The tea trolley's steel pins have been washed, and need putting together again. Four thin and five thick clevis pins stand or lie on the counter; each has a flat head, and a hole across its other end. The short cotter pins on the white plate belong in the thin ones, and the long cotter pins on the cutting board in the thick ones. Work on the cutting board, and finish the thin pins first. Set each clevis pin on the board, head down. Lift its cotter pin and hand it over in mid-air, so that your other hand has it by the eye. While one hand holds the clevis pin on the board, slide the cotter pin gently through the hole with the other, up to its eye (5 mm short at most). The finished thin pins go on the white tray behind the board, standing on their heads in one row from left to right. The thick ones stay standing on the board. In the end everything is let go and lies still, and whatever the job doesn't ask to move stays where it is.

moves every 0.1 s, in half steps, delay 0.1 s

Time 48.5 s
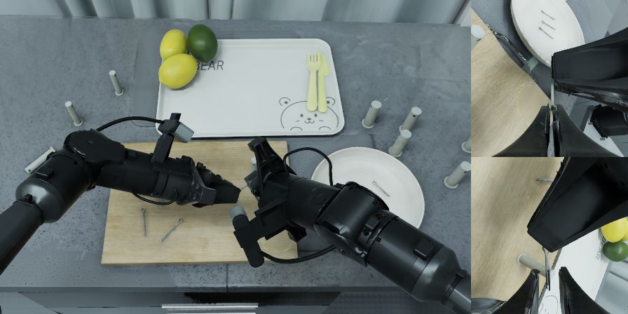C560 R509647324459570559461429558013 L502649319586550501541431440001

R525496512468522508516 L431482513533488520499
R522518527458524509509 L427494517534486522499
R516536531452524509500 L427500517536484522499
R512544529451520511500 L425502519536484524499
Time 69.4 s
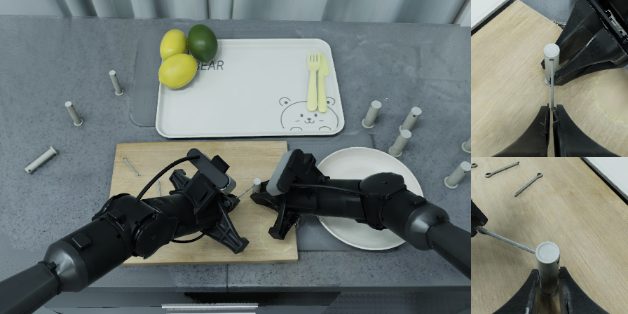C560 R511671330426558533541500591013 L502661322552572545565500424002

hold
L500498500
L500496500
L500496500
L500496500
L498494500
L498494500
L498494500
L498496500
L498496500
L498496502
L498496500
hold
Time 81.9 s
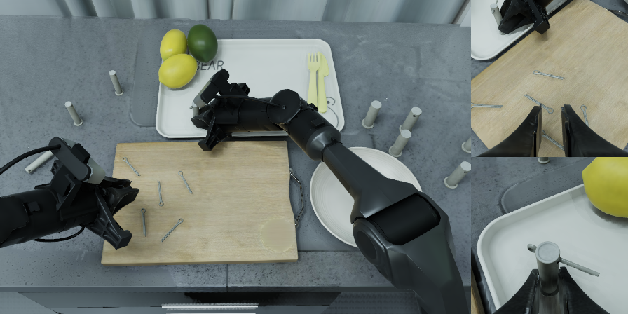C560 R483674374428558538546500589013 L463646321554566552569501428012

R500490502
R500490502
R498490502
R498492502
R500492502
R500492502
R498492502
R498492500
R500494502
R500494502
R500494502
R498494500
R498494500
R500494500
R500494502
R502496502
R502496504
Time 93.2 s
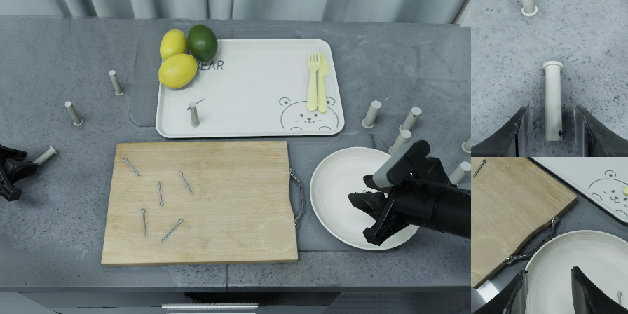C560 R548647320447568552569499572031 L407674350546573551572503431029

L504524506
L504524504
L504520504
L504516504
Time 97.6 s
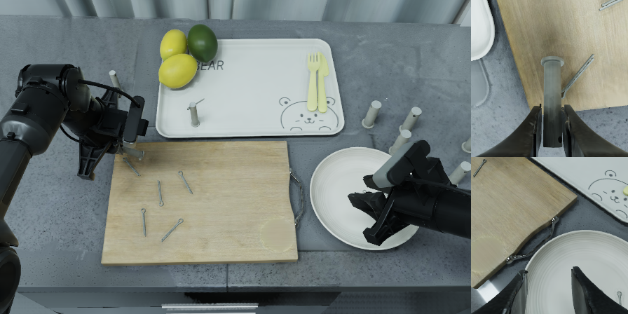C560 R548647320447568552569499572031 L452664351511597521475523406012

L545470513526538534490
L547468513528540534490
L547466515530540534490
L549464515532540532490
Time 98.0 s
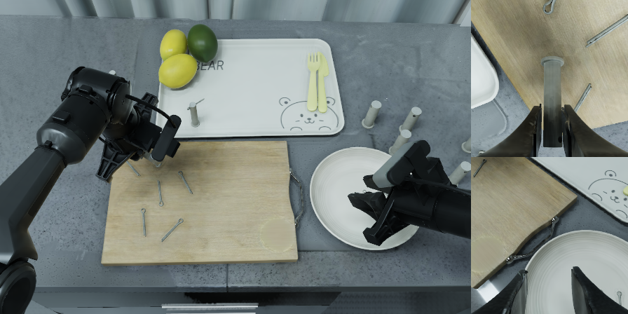C560 R548647320447568552569499572031 L462663349501597524452522415012

L549462517534542532490
L551462515536542530490
L553462515536542530490
L557460514536544530490
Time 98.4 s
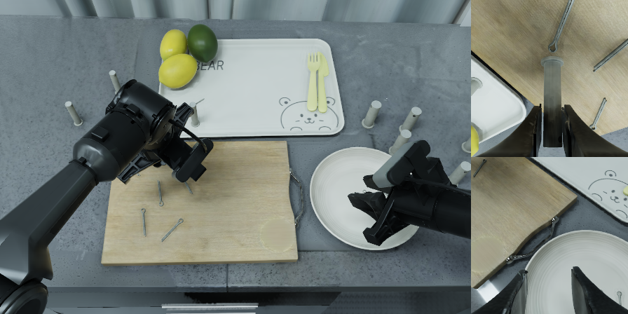C560 R548647320447568552569499572031 L473661346492593535429520432012

L559458512538544528490
L563458510540544527490
L565458510540546525490
L569456507542546523490
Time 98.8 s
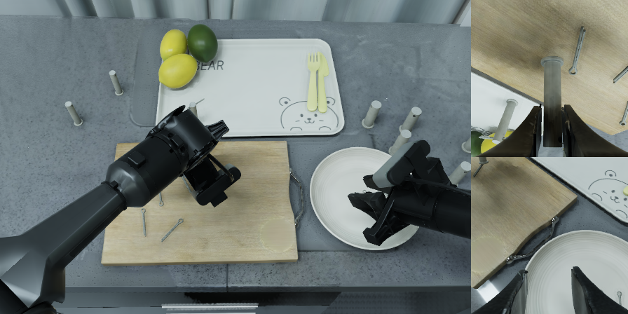C560 R548647320447568552569499572031 L482660343490589545415516449012

L571454505541546521490
L574454501543546521490
L576454497543546519490
L580458493543548517490
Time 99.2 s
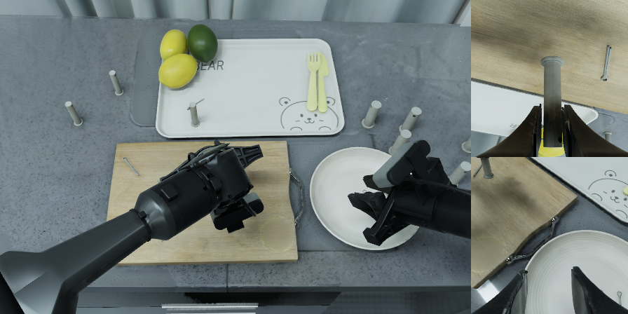C560 R548647320447568552569499572031 L494659339492582557404510472012

L581462489543548515490
L575470487541546513490
L567474490537542510490
L550472501530532506490
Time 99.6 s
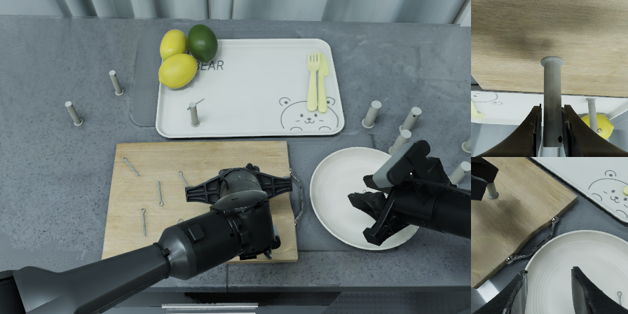C560 R548647320447568552569499572031 L506660332500573568400502497012

L538480505526526502490
L531486508524522502490
L527486508522518503490
L525486512520516501490
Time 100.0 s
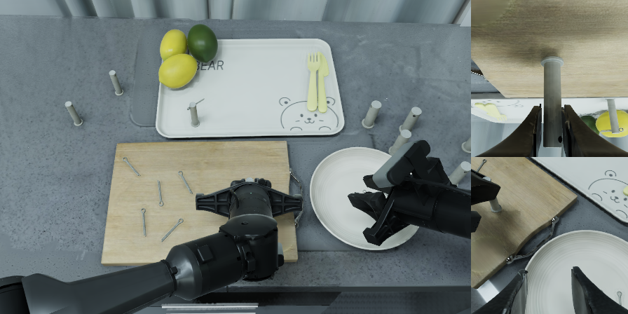C560 R548647320447568552569499572031 L509662330504570571400501504012

L521488515518514501490
L517488517518512501490
L517488517518512501490
L517488519518512501490
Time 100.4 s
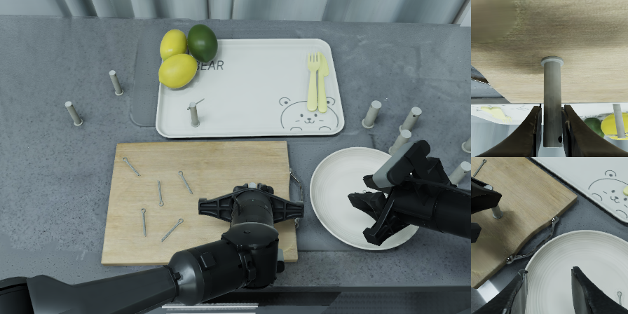C560 R548647320447568552569499572031 L510664329505569572400502506012

L517488517516512501490
L515494517514512501490
L515500515514512503490
L515500515512512503490
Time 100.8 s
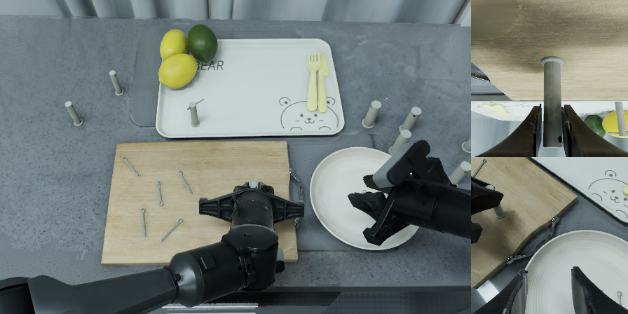C560 R548647320447568552569499572031 L510664330506568573400503506012

L513500513512510503490
L513500511510510503490
L513500511510510503490
L513500511510512505490
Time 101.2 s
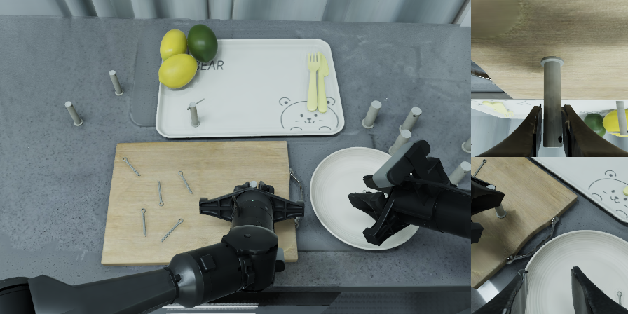C560 R548647320447568552569499572031 L510664330507567574400503506012

L513500511510512505490
L511498511508510505490
L509498507506506504490
L504498506
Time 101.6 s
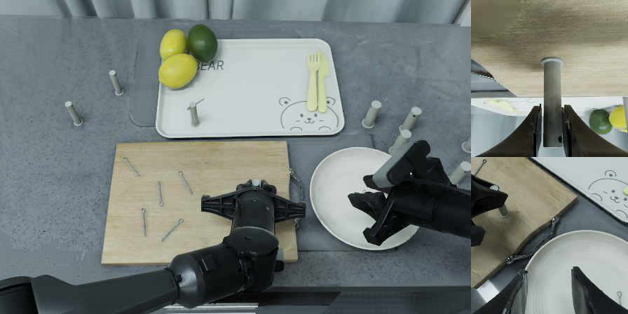C560 R548647320447568552569499572031 L512664331509565576401502510012

hold
hold
hold
hold
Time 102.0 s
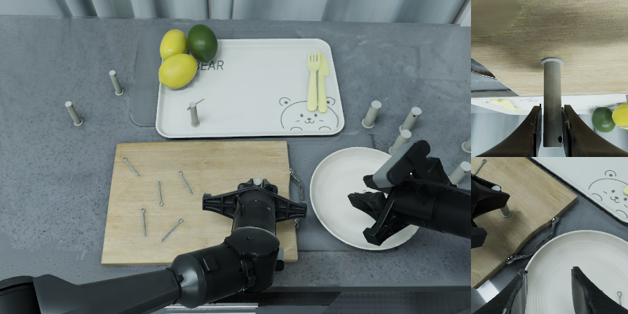C560 R548647320447568552569499572031 L512664331509564576401501511012

L500500502500500500520
L500500502500500500520
L500498502500500500515
L498484502
L498480502
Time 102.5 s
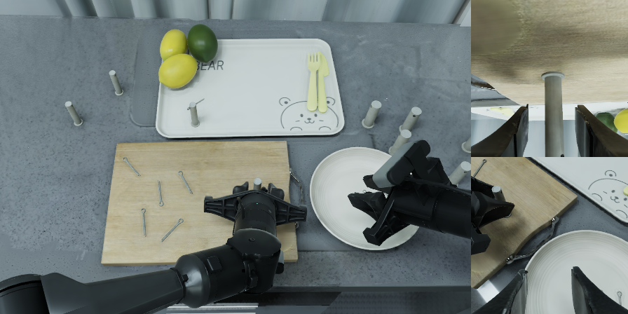C560 R548647320447568552569499572031 L512666331509565575401500512030

L498482504
L498482502
R500500502494500498500 L497466480
R500500504488500497500 L493452456
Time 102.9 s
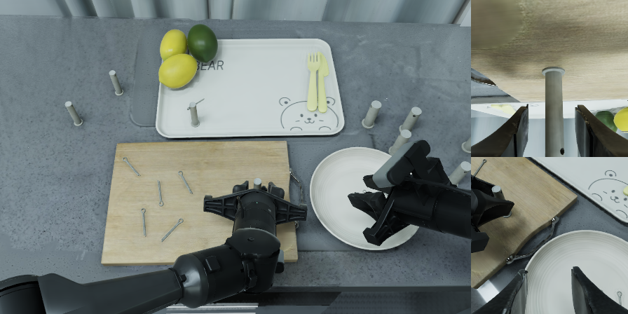C560 R548647319447568551569499572031 L512665331510565576401501512030

R500498504488500495500 L495456454
R503504508486502495500 L495456448
R505508508484504493500 L492454442
R505508508486504493500 L495462452
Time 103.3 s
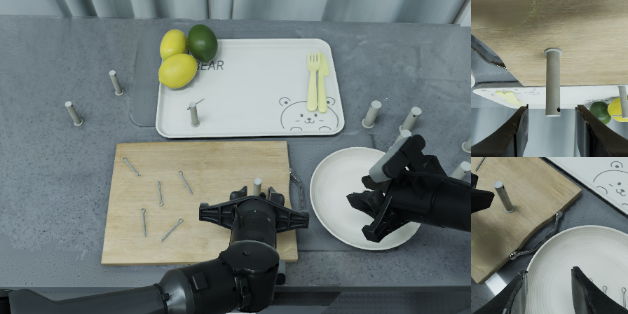C560 R548648319448572546569503572031 L511657324510564576401502511030

R507512510486504493500 L474482474492490497500
R507514510483506491500 L453504493481478491500
R509518511481506489488 L440518502475470486500
R511518511479508487488 L432528506471466484500
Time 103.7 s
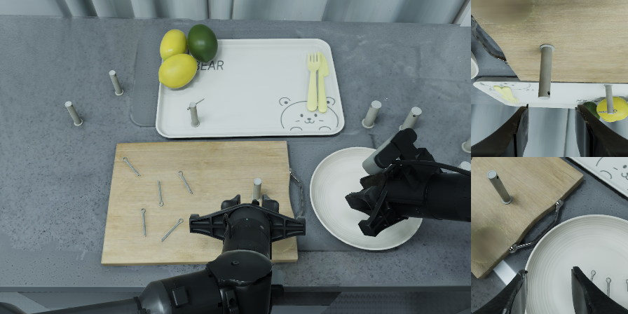C560 R548650320452578540570507571029 L507653319508568573400507504030

R513520511481508487493 L434534504471464484500
R513520511481508487500 L438536500471464482500
R515520511483510485500 L444536498471464480500
R517520513483510485500 L448534495470464478500
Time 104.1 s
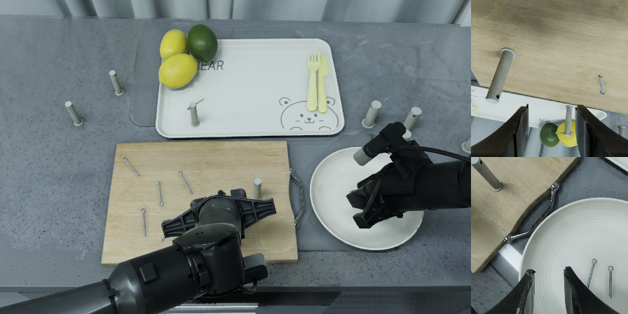C560 R549654321458585532573512567020 L496655320502578563403517482030

R519520513485510483500 L453534493472464476500
R519520513485510483500 L457532491472464476500
R519520513487510481500 L463532488474464474500
R521518513487510481500 L467530486474464474500
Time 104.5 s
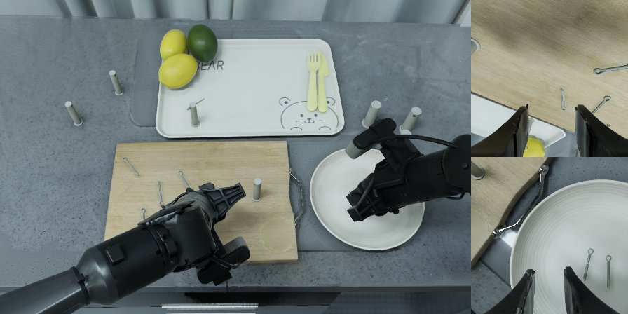C560 R550658322465590524577513562020 L487657319500586552412525460030

R523518513489512481500 L471530486474464472500
R525518512489512479500 L477528487474464470500
R527518512489512479500 L481526487476464468500
R527518512489512479500 L487522489478464467500
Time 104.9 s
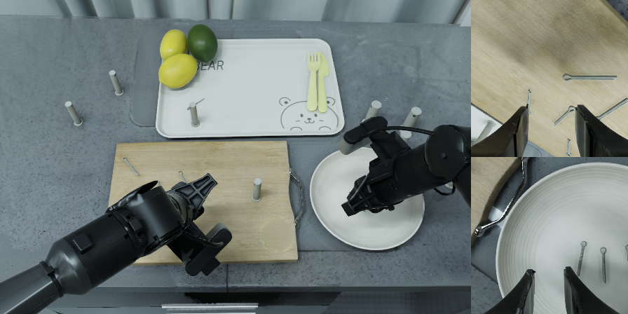C560 R552662324474595518582512556020 L479659317502591541426529440030

R527518510491510479500 L491520489480462465500
R529516510492510476500 L495518490480462463500
R529514510494510476500 L499516492482462463500
R529512508495510478500 L502514494482462463500
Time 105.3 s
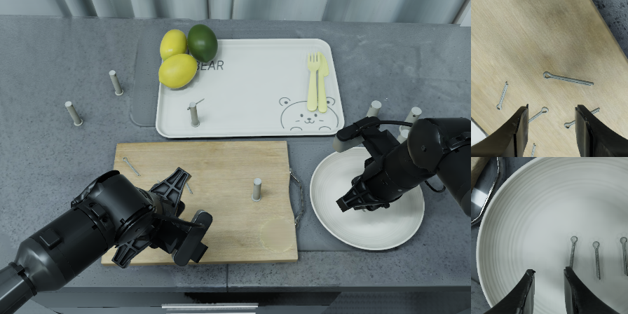C560 R554666325483598512586509550020 L474660315509594533445532423030

R529510508495508480500 L506510498481460461500
R528508506497506480500 L508508499483460459500
R526506504497504482500 L510506501483460459500
R526504504499504482500 L510504503485460459500
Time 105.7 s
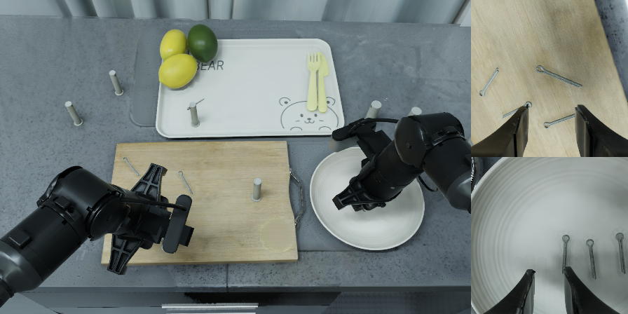C560 R555669326489599508589506546020 L471660314518594529467533411030

R526502502499504484500 L512500505485458459500
R524500502499502484500 L513498509487458457500
R524498500499500486500 L515494511489458457500
R524498500501500486500 L515492515489456455500
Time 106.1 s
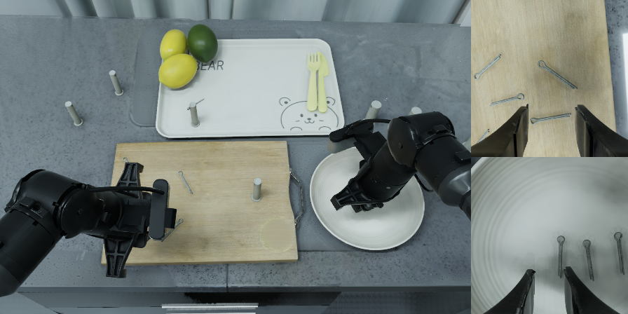C560 R556672326493600505590504544020 L469658313528592528492531405030

R524496498501500488500 L513490519489456455500
R522496499501500488500 L513488521491456454500
R522496499501498488500 L512484525491456454500
R522496499501498488500 L512482527493454452500
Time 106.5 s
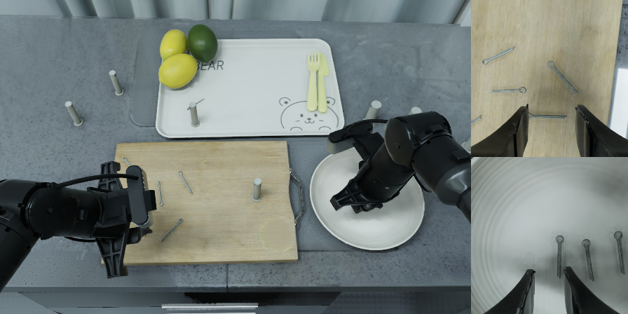C560 R556672326494600504590504543020 L467656313537588531516526405030

R522494499501498490500 L508480532493454452500
R522494499501498490500 L506478534495454452500
R522492499503498490500 L504474536495454452500
R520492499503500492500 L504476536495458454500
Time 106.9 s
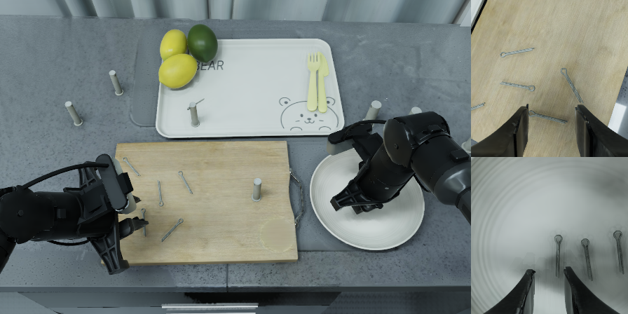C560 R557673326496600504590502544020 L465652315546581537540519410030

R512494499502500494500 L506480534495464460500
R508494497 L506484534498470466500
R504496498 L506484534498472468500
R500496500 L504484534498472468500
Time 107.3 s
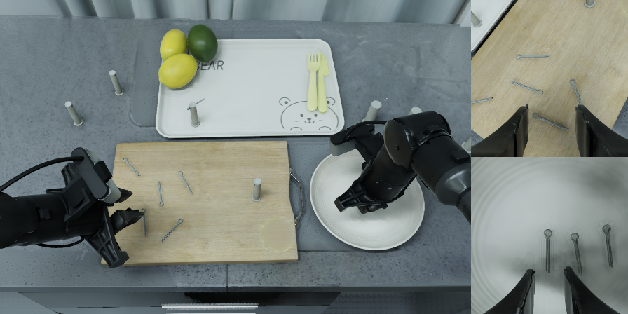C560 R559672325499600504590499544020 L464649316550575544554512417031

L506488532498476472500
L506488532498476472500
L504488534498476472500
L504490532498478474500
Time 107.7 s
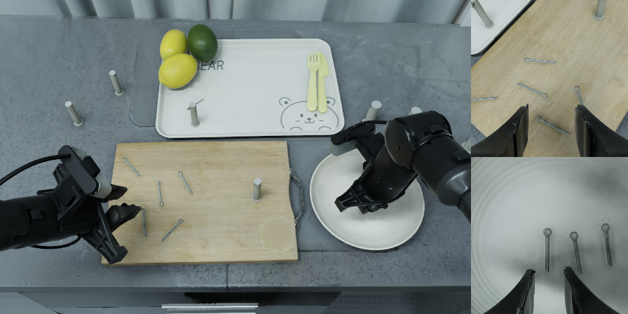C560 R559672325499600505590499544020 L463647317551572548561508421031

L508492532498482476500
L510496529499486480500
L510496527499488482500
L510498527499488482500
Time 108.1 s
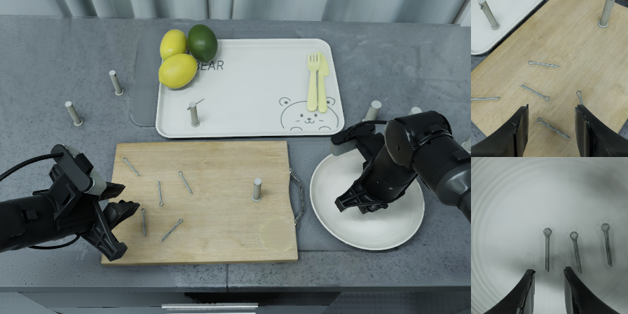C560 R559672325499600505590499544020 L462647318552570549564506424031

L510498527499488484500
L510498523497492486500
L507500516497494488500
L507498508497498492500
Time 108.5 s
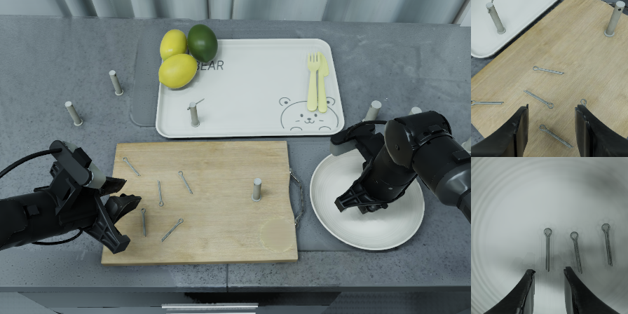C560 R559672325499600505590499544020 L463647320553567552568503426031

L504496504
hold
hold
hold
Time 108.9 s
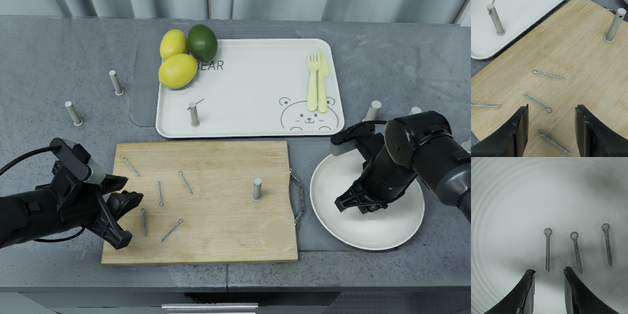C560 R559672325499600505590499544020 L464647321554566552569501427031

hold
R498504502498500500493
R498510504496502500493
R496516506494502498500
R496520506494502498500
R496522504492502499500
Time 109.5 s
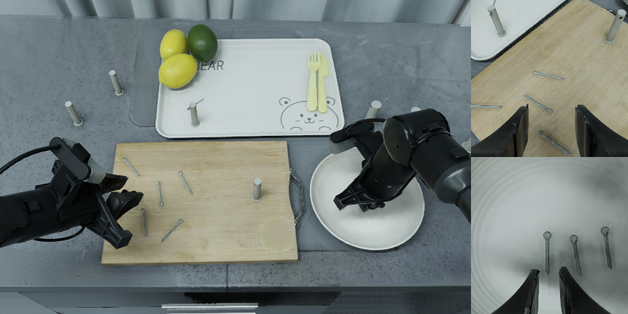C560 R558672326499600504590499543014 L464646321554566552569501427031

R496522504492502499500
R498518504494502498500
R498516502
R500516500
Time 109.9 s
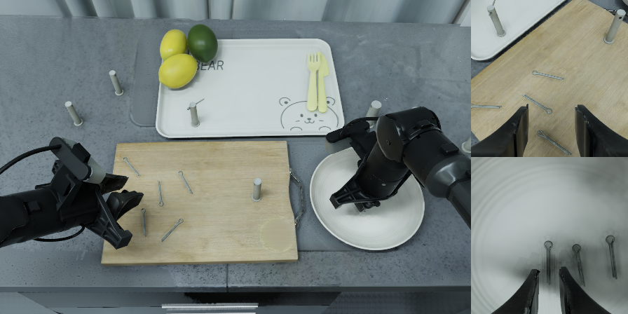C560 R558675327500600501591500542014 L464646321554566552568501427031

R500516500
R500518500
R502520498
R502522498
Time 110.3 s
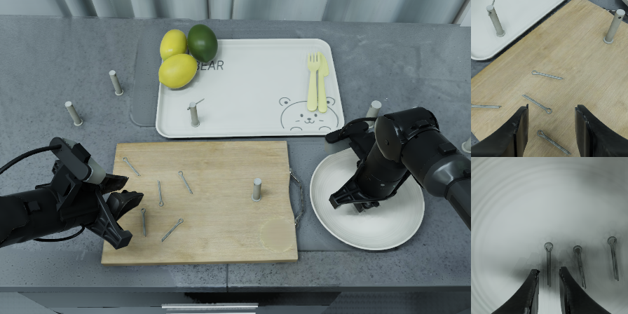C560 R558675327500600501591500542014 L464646321554566552568501427031

R502520498
R502518498
R502516496
R502516496
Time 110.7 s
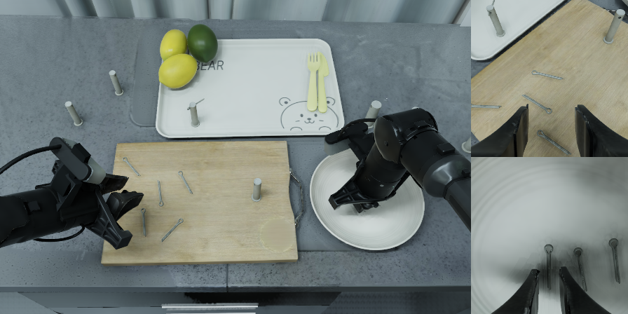C560 R558676327500600501591500542014 L464646321554566552568501427031

R502516496
R502512498
R500506500
R500500500
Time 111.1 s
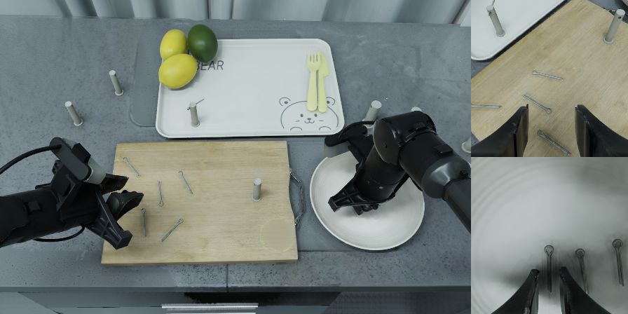C560 R558677327500600500591500542014 L464646321554566552568501427031

hold
R500498500
R500496500
R500494498
R500492498
R500492498
R500492500
R500492500502500500486
R500492500502500500486
R498492500
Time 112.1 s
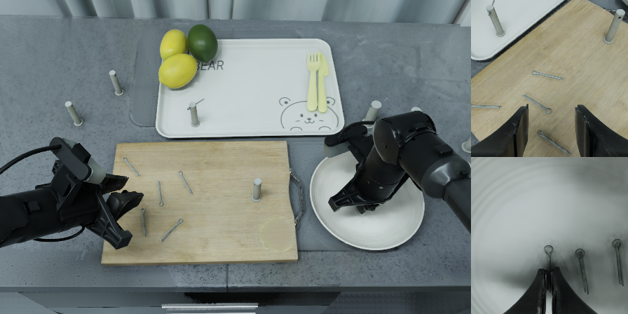C560 R558677327500600500591500542003 L464646321554566552568501427031

R498492500
R498492500
R500494500
R491478509506494504499 L510490501494498494488
R483464515510486505499 L520480505487498489488
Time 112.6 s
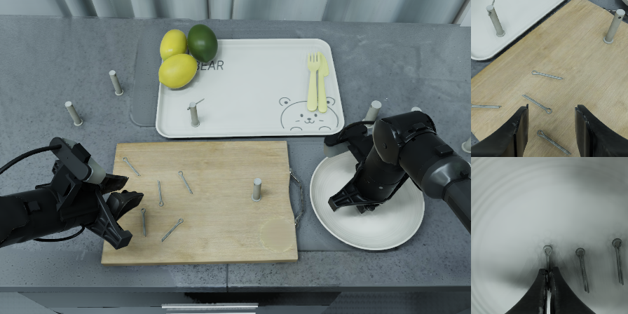C560 R558677327500600501591500542002 L464646321555566551568501427028

R467462520515474509499 L528478506481498483493
R455468519519462511499 L534484504477498481500
R447474516519454513499 L538490499475498482500
R443478516521452513499 L540490499475498482500
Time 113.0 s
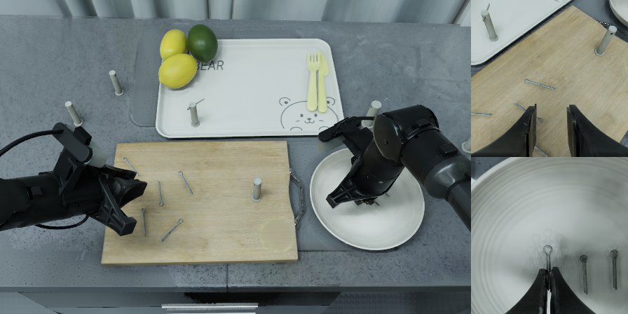C560 R554672329497600507584499554002 L467643323558567546569490428019

R443478516523452513499 L540490499475498482500
R443480516525452512499 L542490499475500482500
R443480512525452512499 L542492497473500482500
R442484508523454513499 L544492495473500482500
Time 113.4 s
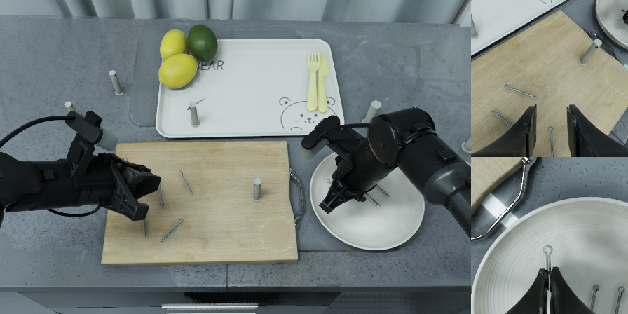C560 R545668330487598516565496576002 L473642324564567537568473432019

R440482508525454512499 L544494493473500482500
R440482508525454510499 L546494491473500484500
R440480508527454510499 L546494491473500484500
R442478506529456510499 L547494489473502484500
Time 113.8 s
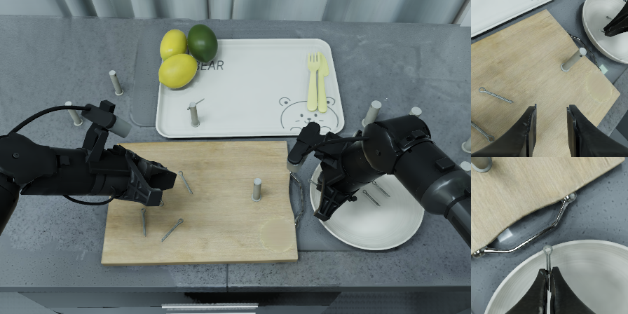C560 R538666330480596521546490588002 L478642324568567529566460437019

R442476506531456510499 L547494487473502484500
R442474506531458510499 L549494485471502486500
R442474506531458510499 L549496483471502486500
R442472504533458510499 L549498481471504486500
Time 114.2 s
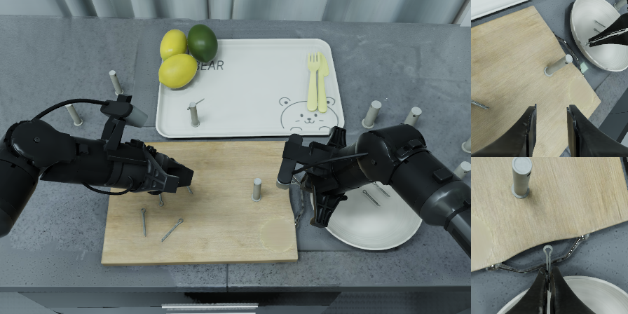C560 R531663330471592527523479595002 L485643325572566521564448444019

R444472504533460510499 L547498479475504488500
R444470504535460510499 L545496479479504489500
R446468504537462508499 L539494477481504491500
R446466504537462508499 L534494476483504491500
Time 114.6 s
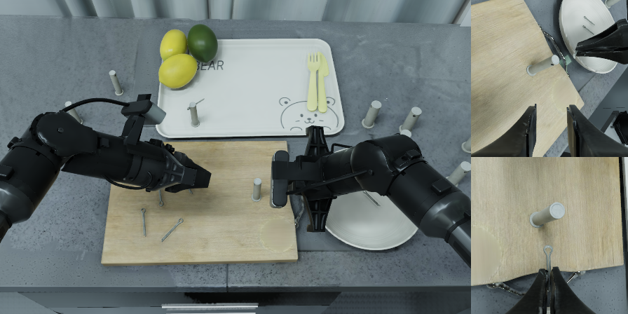C560 R524660328462587532500466594002 L491645324575565512562439451019

R446464504537464508499 L530494476487504493500
R448464503539466507499 L528494476489506493500
R462472506529478508499 L521490479494504494500
R466472506527482508499 L519490479494504494500
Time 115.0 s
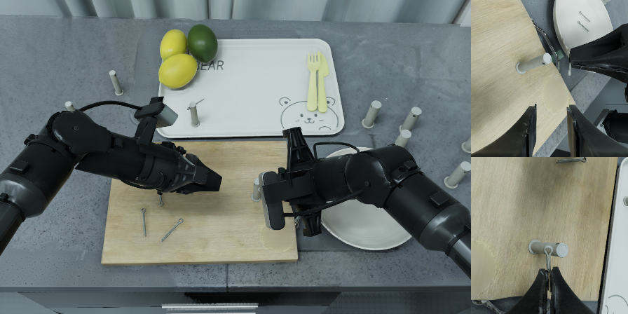C560 R517656326454581536479451584002 L495647323576565507560435455019

R468472506527484508499 L517488479496504494500
R468472506527484508499 L517488481496504494500
R470474508525486508499 L515488481496504494500
R473476510523488509499 L515488481496502494500
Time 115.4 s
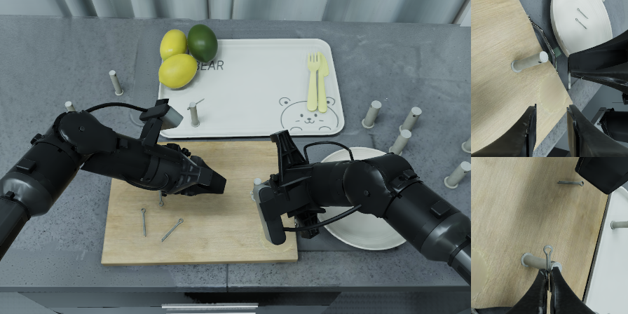C560 R513654325449577538467441574002 L496648323576565505560433456019

R475476510521490509499 L515488481498502494500
R479478511517494509499 L513488481
R481476511517496509499 L511490481498502496500
R481476511519494509499 L511492481
